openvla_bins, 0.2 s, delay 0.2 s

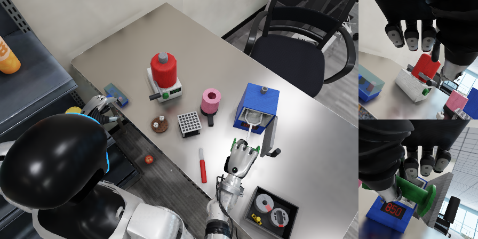R 205 93 728, 28 -30 91, -24 90 37, 20, tips 14 -89 135, 12 -123 135, 15 -88 86, 26 -92 78, 38 -100 70. L -194 -26 733, 85 15 50, 14 -99 7, 30, tips 5 82 131, 5 129 131, 11 95 81, 26 99 78, 41 102 69. Camera 781, 0 -45 -89

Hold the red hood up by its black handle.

127 130 127 128 128 128 0 128 128 128 128 128 128 128 128 128 128 128 128 128 128 128 128 128 128 128 128 128 93 128 128 128 128 128 128 128 128 128 128 128 128 128 128 128
